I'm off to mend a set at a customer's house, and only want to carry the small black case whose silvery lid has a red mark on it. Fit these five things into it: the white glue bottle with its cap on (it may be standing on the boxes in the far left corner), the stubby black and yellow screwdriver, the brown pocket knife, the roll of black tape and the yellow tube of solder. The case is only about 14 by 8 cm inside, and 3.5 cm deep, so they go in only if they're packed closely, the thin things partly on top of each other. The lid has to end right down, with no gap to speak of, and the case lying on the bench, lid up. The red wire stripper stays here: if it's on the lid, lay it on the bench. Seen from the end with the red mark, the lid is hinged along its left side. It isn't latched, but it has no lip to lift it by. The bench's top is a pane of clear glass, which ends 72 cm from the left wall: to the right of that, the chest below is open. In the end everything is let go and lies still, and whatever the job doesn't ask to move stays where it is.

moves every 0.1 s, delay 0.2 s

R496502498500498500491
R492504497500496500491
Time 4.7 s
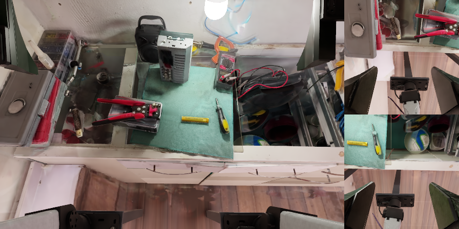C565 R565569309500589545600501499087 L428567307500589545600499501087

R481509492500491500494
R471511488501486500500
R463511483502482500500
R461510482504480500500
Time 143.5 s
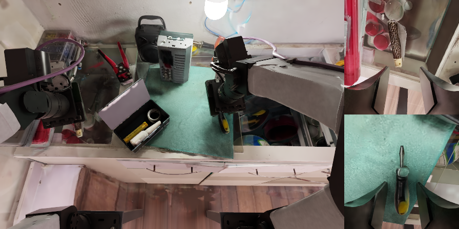C565 R536641321497595530599499513046 L426627311482588545597508524048

L484495521510493506500
L485494520510494506500
L487492518509495505500
L487493517509495505500
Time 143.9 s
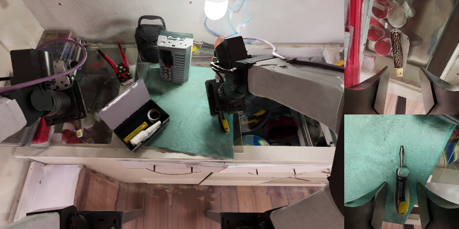C565 R536641321497595530599499513046 L424630314479586546595509528048

L488494516508496505500
L488494515508496505500
L489492514508496505500
L489490513508496505500
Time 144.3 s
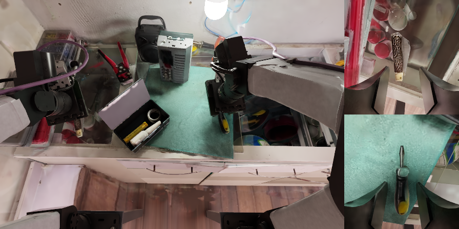C565 R536641321497595530599499513046 L424632315477586546595509530048

L489489513508497505500
L490488513507497505500
L490488512507497504500
L491489511506498504500
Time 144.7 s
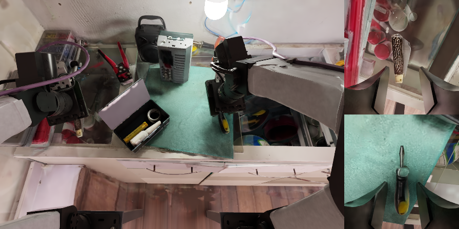C565 R536641321497595530599499513046 L423633316476585547595509531048

L494491509505498503500
L496492507504499502500
L499494505
L500495503
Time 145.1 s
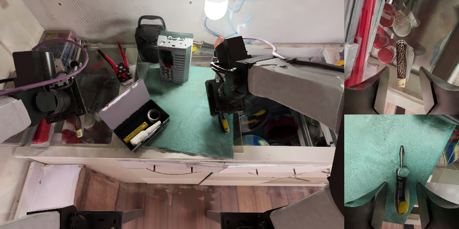C565 R536641321497595530599499513046 L421631318472583549593511534048

L500495502
L501496502
L501496502
L501496502
L501497501
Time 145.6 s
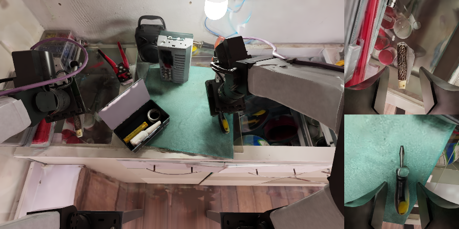C565 R536641321497595530599499513046 L421631318472582550593511534048

L501498501
L501498501
hold
hold
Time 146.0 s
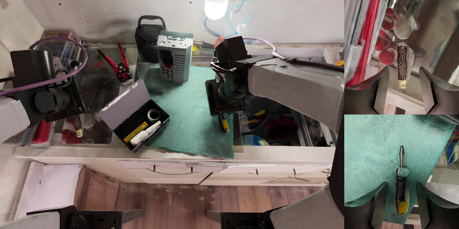C565 R536641321497595530599499513046 L421630318472581551593511534048

R500500500500500501463
R500500500500500501463
R500500500500500501477
R500500500500500500489
R500500500500500500489
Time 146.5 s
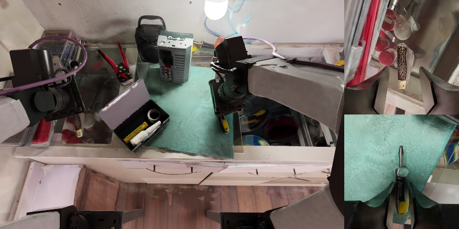C565 R536641321497595530599499513021 L421630319471581551593511534048

R501500500500500500489
R501496500
R500492500
R498482500500501500490
R495472501501502501490
R486461499501506502490
R477454496502510503490
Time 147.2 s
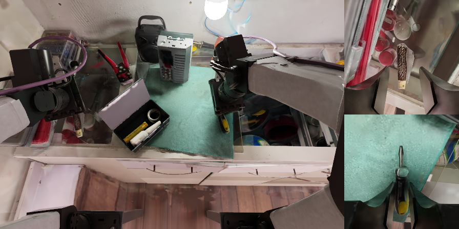C565 R536640321497596529599499513021 L421630319471581551593511534048

R467455493502514503490
R462460489502517503490
R469470488500518502490
R471477488500521501490
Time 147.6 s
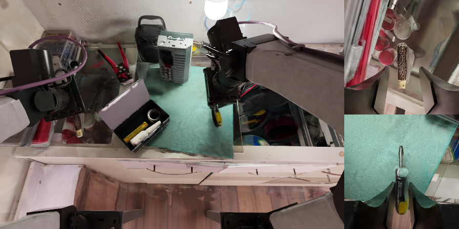C565 R527629321494595530600504507021 L421630318472581551593511534048

R469480491501523501490
R471484493502522501490
R469490494502523501490
R468497494502524501490
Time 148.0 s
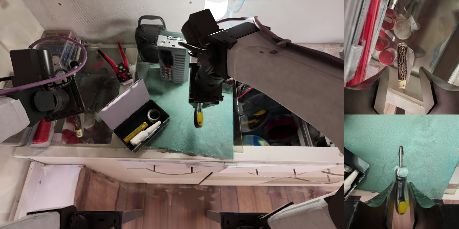C565 R515622318495595530599508492021 L421630318472581551593511534048

R471500496501522500490
R468503496502522500490
R467502497502524500490
R471502498503522500490
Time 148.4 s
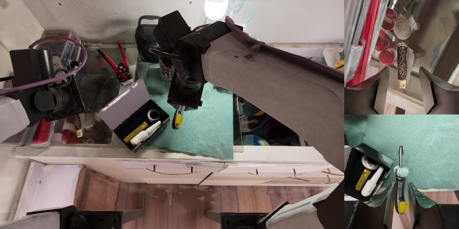C565 R503620316496595531596512475021 L421630318472581551593511534048

R469502498503522500490
R468503498503524500490
R471503499503522499490
R473506498504520499490
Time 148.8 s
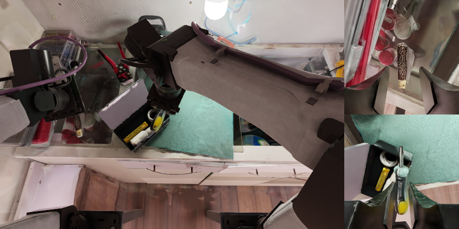C565 R491621314498595532590516459021 L421630318472581551593511534048

R479508498503519498490
R483508500504517498490
R490506501503513497490
R494507502503511497490
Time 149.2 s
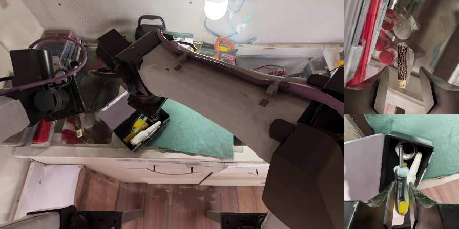C565 R480622312501595532582518445021 L421630318472581551593511534048

R496508503503509497490
R495510503504508497490
R495510502503506496490
R496510503504504497490
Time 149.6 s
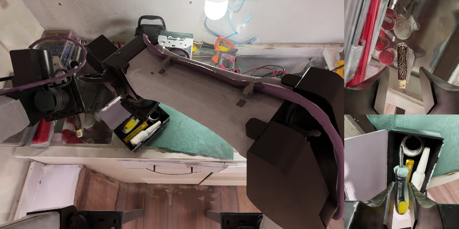C565 R476624312503595532576519438021 L421630318472581551593511534048

R498509505504503497490
R500510505504503497490
R500511505504502497490
R500512504504502497490
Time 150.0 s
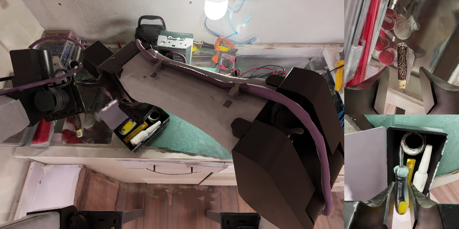C565 R475625312504595532574519436021 L421630318472581551593511534048

R501511504503501497490
R501510504503501497490
R502510503503501496490
R502509503503501496490
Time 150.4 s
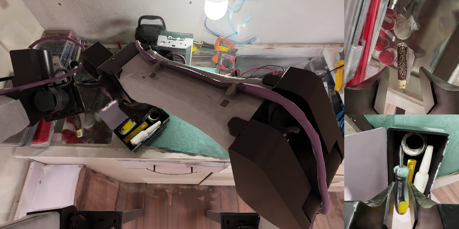C565 R474626312504595532574519435021 L421630318472581551593511534048

R502508503503501496490
R502508503504501497490
R501506503503501497490
R501505502502501498490
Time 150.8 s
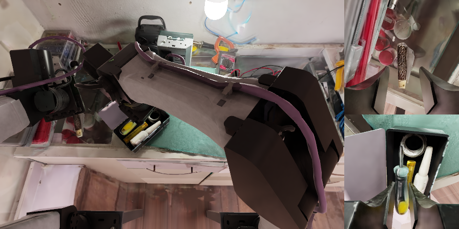C565 R475627312505594532574518435021 L421630318472581551593511534048

R502504500
R502503500
R502501499
R501501499
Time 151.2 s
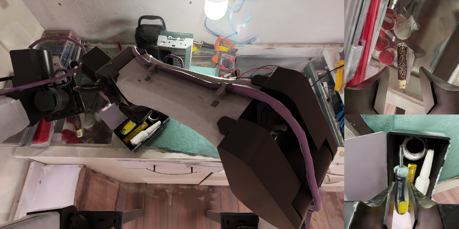C565 R475628313507594535574518435021 L421630318472581551593511534048

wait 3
R499501498
R498503497500499500490
R497505497
R496507498
R496507500
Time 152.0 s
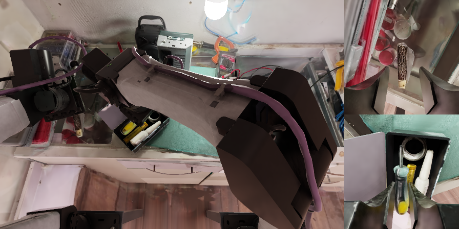C565 R475629312508594535574518435021 L421630318472581551593511534048

R497509501
R498510501
R499510501
R498509501
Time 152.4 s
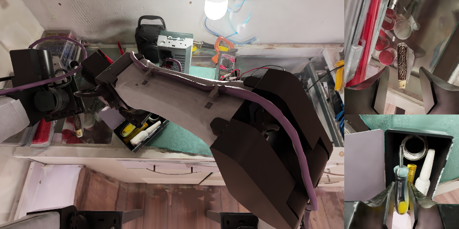C565 R474631312508594535574518435021 L421630318472581551593511534048

R498508501
R496508502
R495508503
R495508503
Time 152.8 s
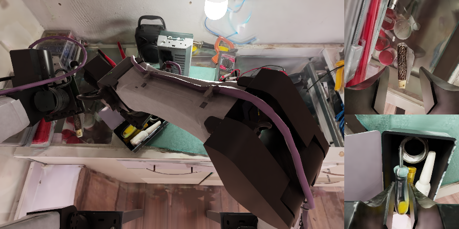C565 R474634312508594534574518435021 L421630318472581551593511534048

R494506503
R493505504
R492504504
R492504504
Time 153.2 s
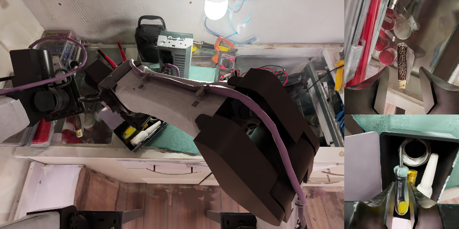C565 R473636312508594534574517435021 L421630318472581551593511534048

R493503504
R494502503
R495502504
R496502502499500501514
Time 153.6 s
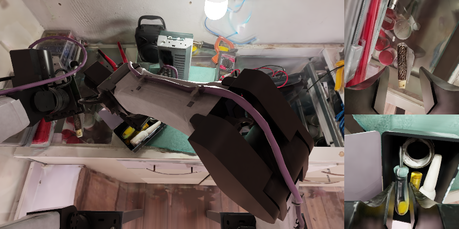C565 R472638313508593535574517435021 L421630318472581551593511534048

R497501501499500501505
R497501501
R497499502
R497499502
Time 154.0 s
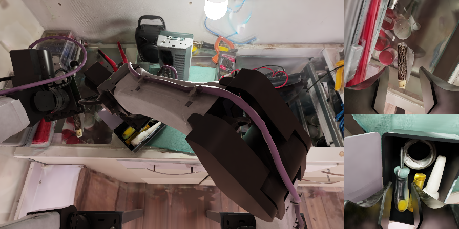C565 R472638313508593535574518435028 L421630318472581551593511534048

R497499501
R497499501
R497499501
R497499501
R497498501
R496497501
R496497501
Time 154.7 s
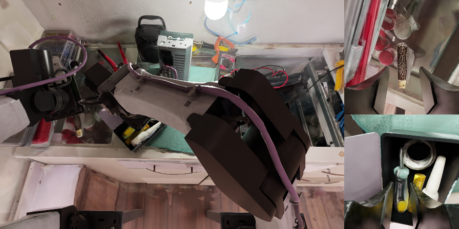C565 R472639313509593535574517435026 L421630318472581551593511534048

R497498501
hold
hold
hold
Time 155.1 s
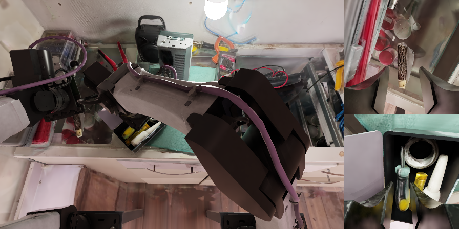C565 R471638313508593535574518435026 L421630318472581551593511534048

R499495499 L500504501
R499490499 L499508503
R499479497 L499517504
R500469495 L499526504
R506459493501498500500 L499532502
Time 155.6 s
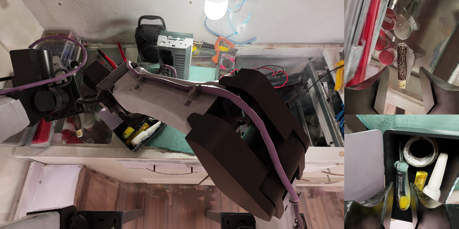C565 R471637313507594534574518435026 L421630319472581551593511534048

R512451490501496499500 L500535499
R525450488501491499500 L500528498
R536449488501487498500 L500521499
R537460488501487497500 L500514499
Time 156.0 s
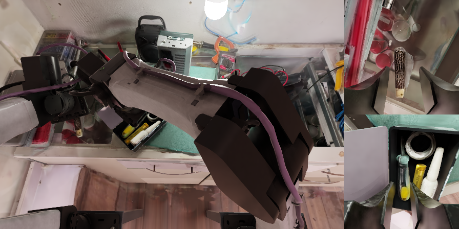C565 R471630313507594534575518436026 L420637320472581551593511534048

R548474488499486494500 L500512498
R554486487498484492500 L500513496
R558489486498482491500 L500513494
R557484488499480493515 L500511494
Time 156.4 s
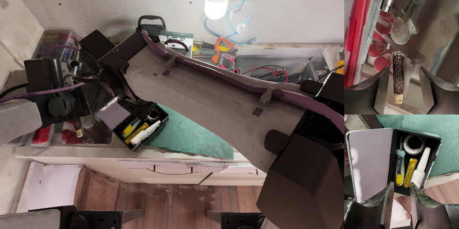C565 R478618312502593537582520446026 L420638321471580553593511535048

R553480491501479495515 L500506497
R552482491501478495509
R551484490502477495500
R549485490502477495500
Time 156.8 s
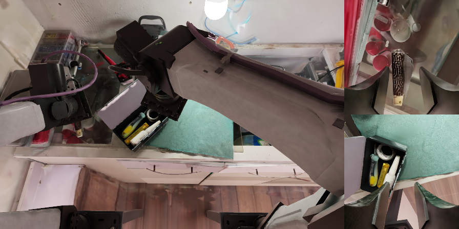C565 R495615310503593536590513459040 L420641320472581551593511534048

R548486491502477496500
R548485492503477496500
R548486491503477496500
R547487490503476496500
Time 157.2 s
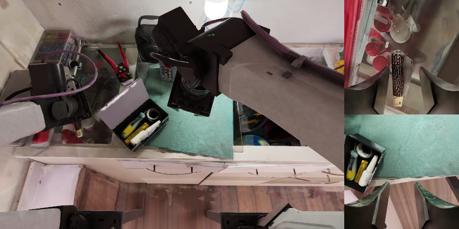C565 R512610309500593536597509478040 L420641320471581551593511534048

R546487490503476496500
R547489489503476496500
R546490488502475496500
R544492486502476496500
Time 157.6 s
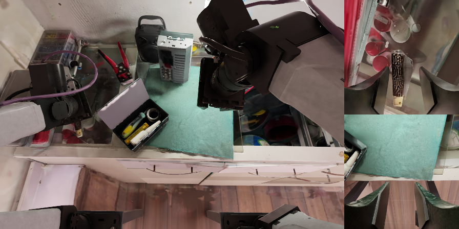C565 R526606309495592539600507495040 L420641320472581551593511534048

R539494485501477496500
R533497483500478496500
R527498483500481497500
R517500484499485498500
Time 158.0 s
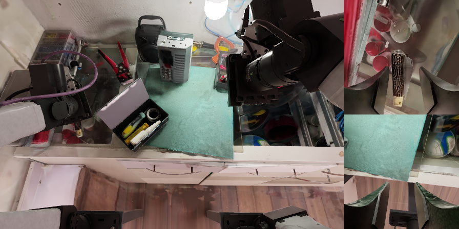C565 R540602309492591541599503512040 L420641320472581551593511534048

R513501484500487498500
R511502485500489499500
R512502485500491499500
R512502486500492500500
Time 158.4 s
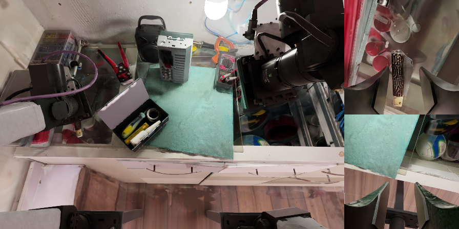C565 R545602308489591540597501523040 L420641320472581551593511534048

R510503486500492500500
R508503486500493500500
R506505486500494500500
R505506486500494500500
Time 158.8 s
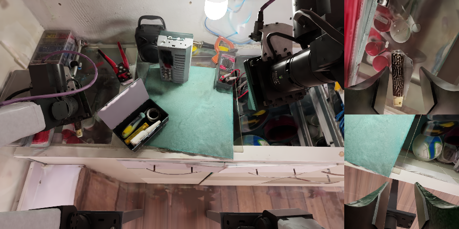C565 R548602308488591540596500527040 L420641320472581551593511534048

R503506487500496500500
R502504488500497500500
R500502490
R500501490
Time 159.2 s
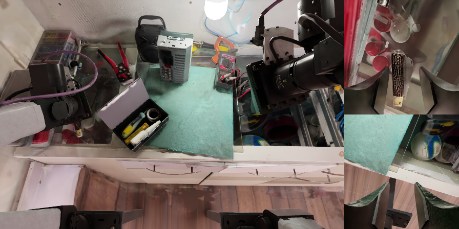C565 R550603307488591539595500531040 L420641320472581551593511534048

R500501490
R500501490
R500500492
R500500496
